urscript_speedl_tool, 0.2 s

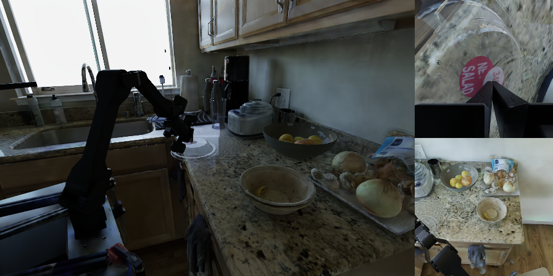R -88 345 877, 31 75 58, 35 -66 67, 0. Camera 397, -1 36 93, 100 3 0

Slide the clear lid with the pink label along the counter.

speedl(in_tool([0.000, 0.010, -0.009, -0.01, 0.00, 0.00]), a=5)
rq_move(255)
